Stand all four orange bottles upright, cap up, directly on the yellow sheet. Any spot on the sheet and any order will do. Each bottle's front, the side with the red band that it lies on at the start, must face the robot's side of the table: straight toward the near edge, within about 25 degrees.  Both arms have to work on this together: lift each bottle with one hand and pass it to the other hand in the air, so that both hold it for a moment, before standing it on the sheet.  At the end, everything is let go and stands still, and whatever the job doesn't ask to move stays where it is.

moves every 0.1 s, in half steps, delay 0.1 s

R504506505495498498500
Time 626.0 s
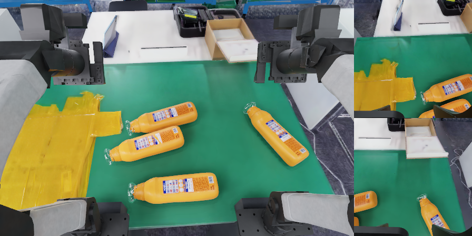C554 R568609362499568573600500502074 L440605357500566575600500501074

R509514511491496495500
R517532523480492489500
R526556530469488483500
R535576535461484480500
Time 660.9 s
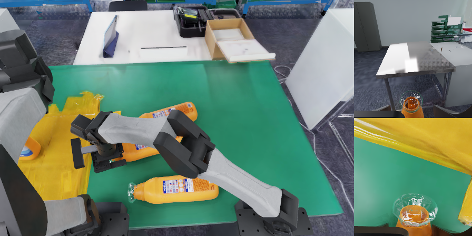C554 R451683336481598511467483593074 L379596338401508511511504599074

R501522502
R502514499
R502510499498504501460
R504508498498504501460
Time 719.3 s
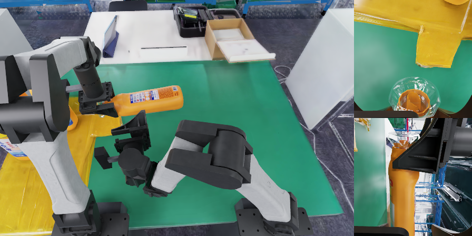C554 R477638349479499598500400499074 L447647362500600497476503597060

R493524514 L467472484508506503490
R493524514 L470476482506506504490
R496520511 L477480482505504502490
R495516509 L481488482505504502490
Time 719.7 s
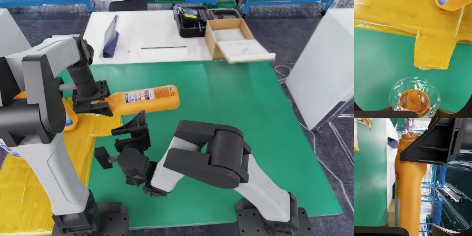C554 R476639350479500598499400500074 L444645362500600499478501598060

R495514509 L483496481
R499512507 L484500483
R498510505 L485496485
R498508505 L485488487
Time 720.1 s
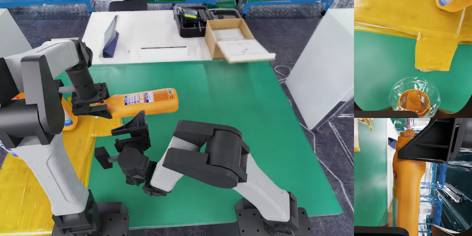C554 R476640350479500598499400500074 L443647361500600499479501598060

R498508505 L484484489
R498508505 L485484491
R498510505 L485484491
R498508505 L487484490
R500508504 L487484490
R499506503 L487484490
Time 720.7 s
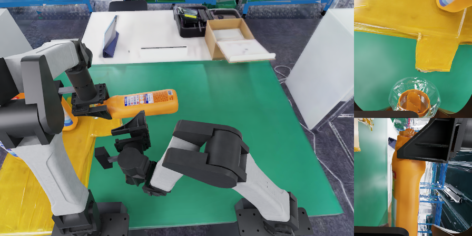C554 R476640351479500598498400500074 L443648360500600499480501598060

R499506503 L487484490
R499506503 L487484490
R499506503 L488486492
R499506503 L493490494
R499506503 L497498497
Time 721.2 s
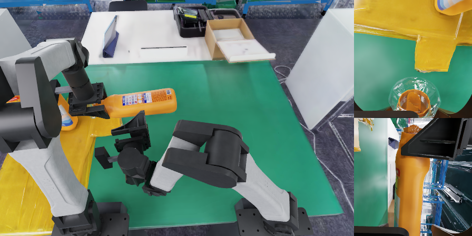C554 R476640351479500598498400500074 L441646360499600501479499598060

R499504503
L498502496
hold
hold
hold
L498502496
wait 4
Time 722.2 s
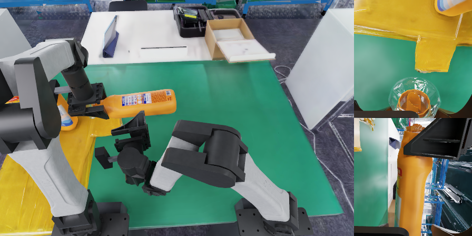C554 R476641351479501598498400500074 L441646359499600501480499598060

hold
R497504512501502506500
R493508523501502513500
R490510537502502514500
R489508544501502513500
R486502548500500511500
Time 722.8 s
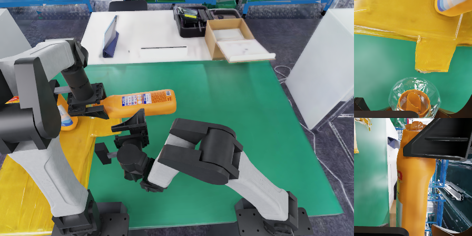C554 R475643355481499598502400500074 L441646359499600501480499598060

R486496548501498506500
R487496545
R485498541
R487500534
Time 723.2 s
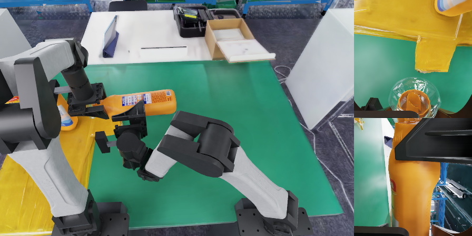C554 R473642364482499598505400500074 L441646359499600501480499598060

R488502527
R491500515501498502460
R494500507500498500460
R496500502500498500460
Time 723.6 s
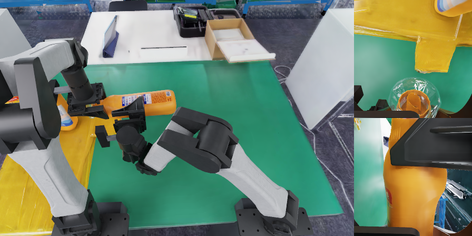C554 R472643368481499598506400500063 L441646359499600501480499598060

R498500501500498500460
R498500501500498500460
hold
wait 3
L503500501500500500515
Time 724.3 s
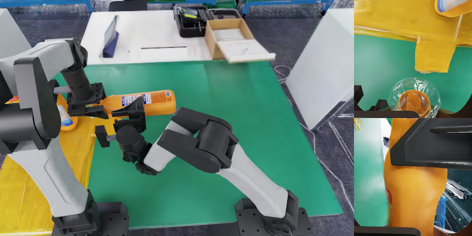C554 R472643368481499598506400500063 L441646359499600501479499598060

L503500501500500500515
L503500501500502500514
hold
hold
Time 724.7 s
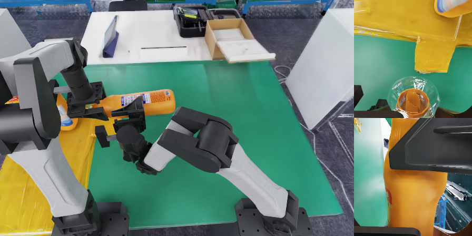C554 R471643369479499598506400500063 L441645359499600501480498598074

R503500497
R504500498 L502484499
R504500498 L502466499
R503500497 L502436504
R504500498 L500410511
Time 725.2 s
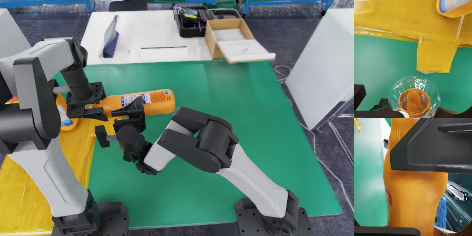C554 R471643369479498598507400500063 L441643357498600498480502598074

L502410519508500499500
R498490490500500500490 L505408526522504501500
R495482483499496503490 L508410529532508503500
R494476481498496505490 L508422523529508502500
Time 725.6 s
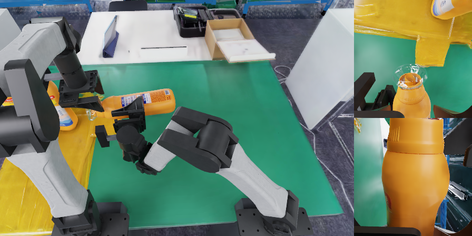C554 R471643369479499598507400500063 L441631359498600503480497598074

R484466483497488514490 L514420522535512504500
R468452481497478528490 L519422522538516507500
R450442480495468539490 L522420521543520509500
R437436482492462547490 L523422514543520509500
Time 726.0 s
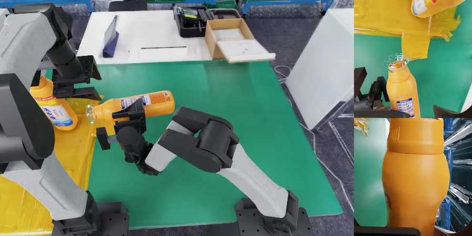C554 R469645368473502596511401505063 L442616363495596527487473595074

R429442483490460548490 L524434505541520508500
R427448484488458547490 L524444500537518510500
R427454482485458546490 L524450496535518511500
R426450485483458547490 L526448495535518511500
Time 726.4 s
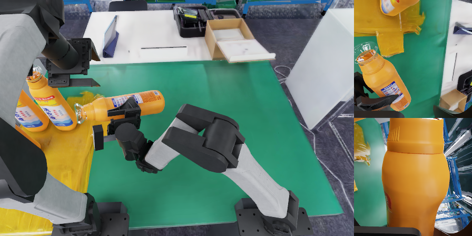C554 R461644367457503590525404515063 L444604364494587549497450587074

R423442484481458547490 L523446492535518511500
R421434484480460550490 L522448490535516511500
R420428487479460551490 L521454489533516510500
R420424487479462551490 L522462486528514509500
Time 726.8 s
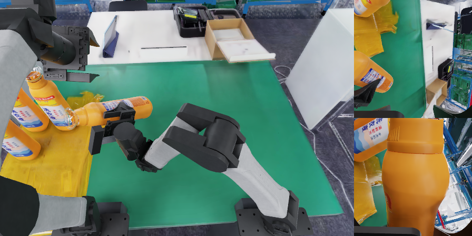C554 R449648364438506578536413535063 L448591362494569572508429570074

R423426484475462548490 L519472489524512509500
R423428479474462546490 L518482492518510507500
R423432475473460543490 L514492496511508506500
R423432475473460543490 L510500498506506504500
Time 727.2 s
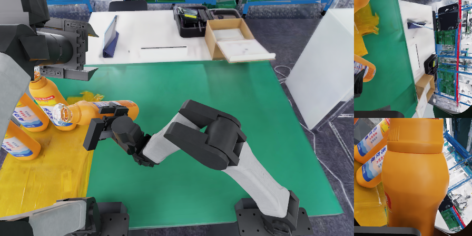C554 R440648362426507567541425552063 L449585360495558581514420558074

R426438471471460539490 L510506502
R427446469468460536490 L508510503
R429460463465460530490 L507512506
R430470461465460529490 L507512506
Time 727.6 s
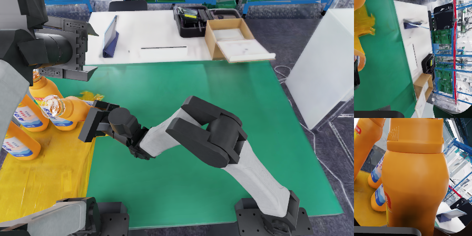C554 R430644359414504552540442571063 L450584360495556583515419556074

R434482459462460523490 L507512506
R437498456462460519490 L507512506
R439504455461460515490 L507510506
R439502455461460515490 L507510506
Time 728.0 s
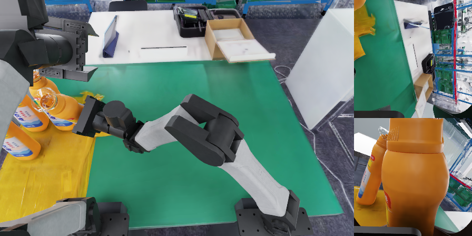C554 R420643354406503534530461587063 L450584360495556583516419556074

R438498453460460513490 L507510506
R437496451460460513490 L507510506
R437498451461464511490 L507510506
R442502453466468508490 L507510506
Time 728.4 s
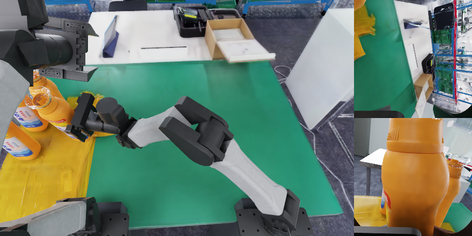C554 R410647347401503515515481597063 L450584360495556583516419556074

R448504457472474506490 L505508507
R461498467480480504490 L502508505
R468496472486486504490 L501508506
R470492476492490506490 L501508506
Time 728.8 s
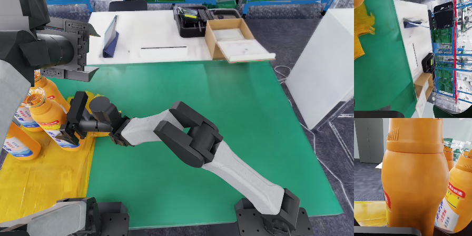C554 R403650343400504504504496600062 L451585360496556583516419556074

R471492480493494505490 L501508506
R472496477495494504490 L501508506
R474498474495494504490 L501508506
R473496473495494504490 L500508504
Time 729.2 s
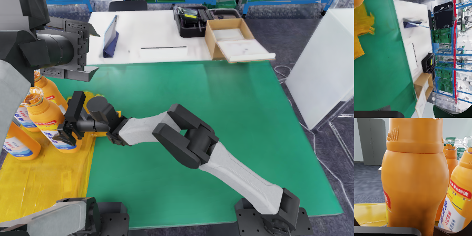C554 R401651343400503501501499600062 L451584360496556583516418556074

R473496473496494502490 L501508506
R474492476497494503490 L501508506
R478488479500496504490 L500508504
R483486481 L500508504
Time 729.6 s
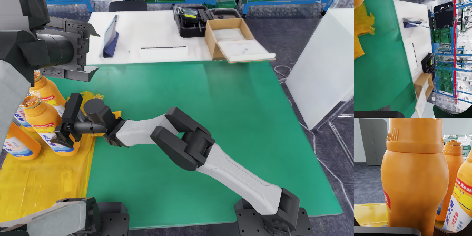C554 R398653341400503499499502600062 L451584360496556583516418556074

R486486484 L502508505
R486486484 L501508506
R486486484 L500508504
R488488483 L500508504
R488488483 L500508504
R489490485 L500508504
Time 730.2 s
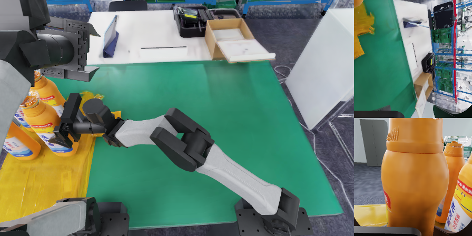C554 R398652341400503499499502600062 L451584360496556583516418556074

R492490491 L500508504
R493490494 L500508504
R493492494 L500508504
R493492494 L500506504
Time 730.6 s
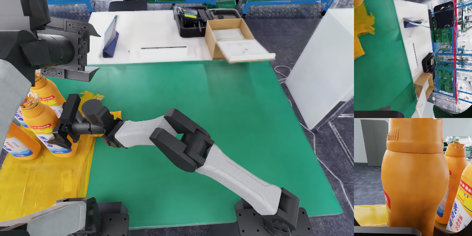C554 R397652340400503498498502600062 L451585360496556583516419556074

R493492494
R493492494
R493492494
R495492493
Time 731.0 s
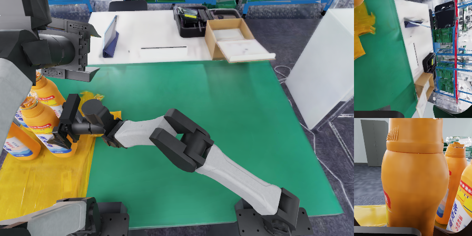C554 R397652340400502498498502600062 L451585360496557582516419556074

R495496493
R498498496
R499498498
R500498500
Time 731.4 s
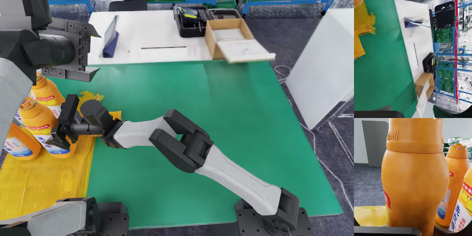C554 R396651339400502498498502600062 L451586361496557582516419557074

R489510496
R479522492498498501490
R483534492
R492546492
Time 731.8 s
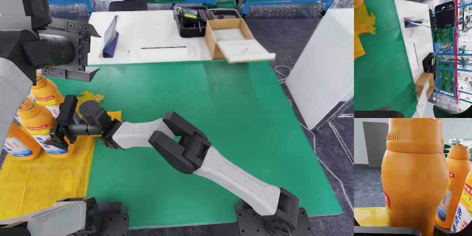C554 R394653338400501497497501600062 L451586361496557582516419557074

R498540496
R501526502
R499508503
R501510502
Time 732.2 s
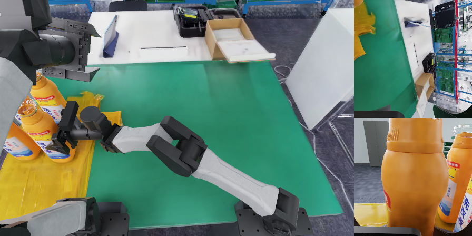C554 R394658338400502497497502600062 L451586361496557582516419557074

R501510502500502500514
R501508502500502500512
R501510502500502500511
R501510502
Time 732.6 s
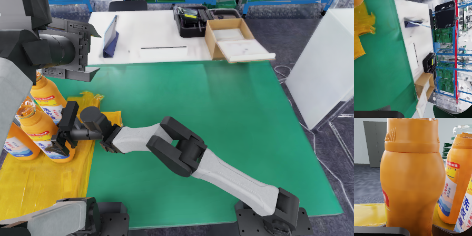C554 R394658338400501497497502600074 L451586361496557582516419557074

R503510501
R503512501
R503514501
R512514501
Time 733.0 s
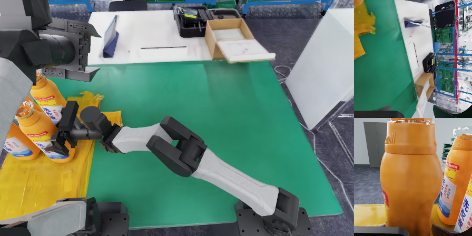C554 R394657338400500497497502600074 L451586361496557582516419557074

R522512501
R540516502
R554512505497502493500
R560474507
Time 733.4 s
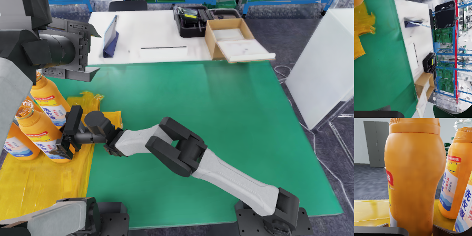C554 R397664336400502497497503600074 L451586361496557582516419557074

R558436512
R550420520506500508500
R544426520505500507500
R542444516
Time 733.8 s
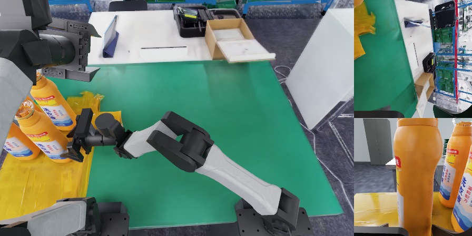C554 R405664336400503496497504600074 L451586361496557582516419557074

R538458512
R534462509
R531460511
R529454511504502505500
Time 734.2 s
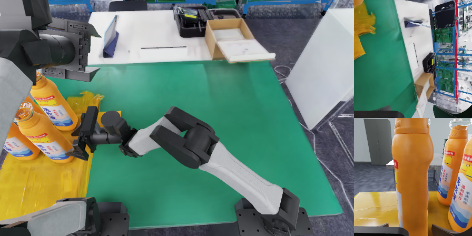C554 R409663336400504496496504600074 L451586361496557582516419557074

R528448514504502505500
R529448516504502505500
R523450514504502505500
R519454513504502505500
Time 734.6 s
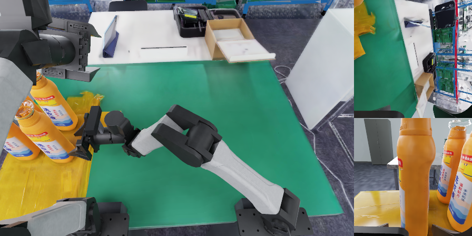C554 R412662336400504496496504600074 L451586361496557582516419557074

R516456511504502505500
R514458511504502505500
R514458511504502505500
R514456511504502505500
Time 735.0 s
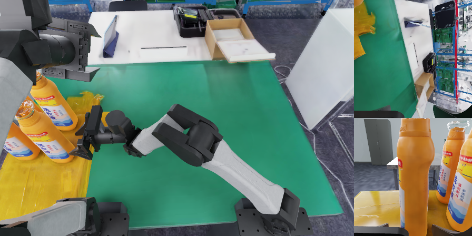C554 R412662336400504496496504600074 L451586361496557582516419557074

R514458511
R514458511
R514458511
R514458511
R514458511
R507458512504502505500
R504468509
R502486504
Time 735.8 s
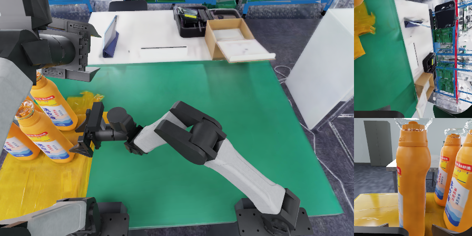C554 R413657337400502497497503600074 L451586361496557582516419557074

hold
R504508498
R504508498
R504508498
R504506498
R504508498
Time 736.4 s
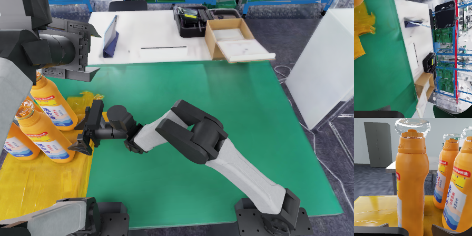C554 R413656338400501497497502600074 L451586361496557582516419557074

R502504499
hold
hold
hold
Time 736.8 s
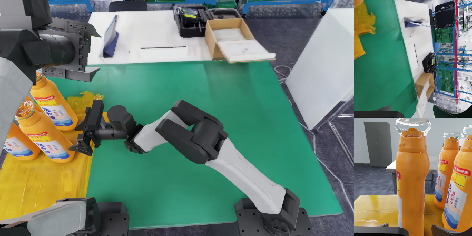C554 R413656338400501497497503600074 L451586361496557582516419557074

hold
hold
hold
hold
